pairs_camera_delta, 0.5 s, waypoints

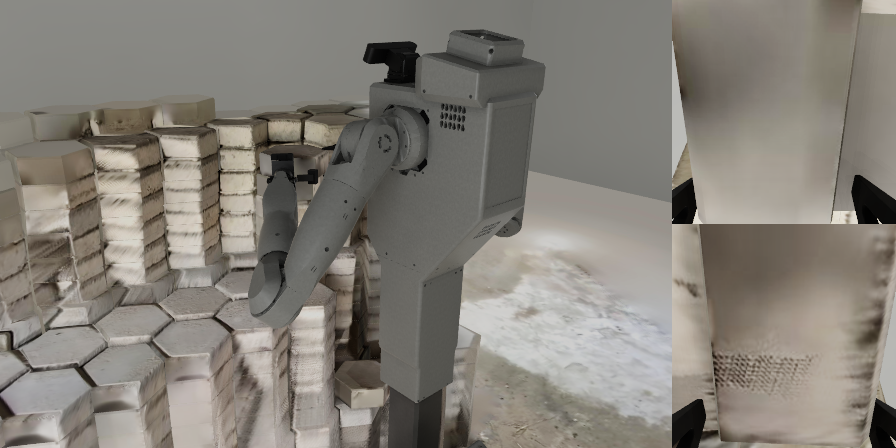R -33 -206 1967, -97 -5 24, -4 -94 -35, 89. L -162 -165 1855, -5 -29 95, 2 96 29, 88. Camera 1836, 0 -94 -34

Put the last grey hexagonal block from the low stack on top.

R: position x=-1 y=-3 z=-2 rotation rx=-0.7 ry=-0.7 rz=+1.1 grip=+1 | L: position x=-2 y=-1 z=-1 rotation rx=+0.1 ry=-0.6 rz=+0.5 grip=+2
